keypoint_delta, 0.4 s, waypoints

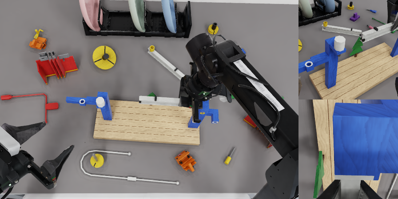R 121 699 316, -28 96 1, -4 0 -100, 13. L -180 581 173, 60 38 70, 78 -11 -61, 86. Camera 853, 4 91 42, 100 -4 0

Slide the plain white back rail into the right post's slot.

R512500500502500486503500513 L500500500
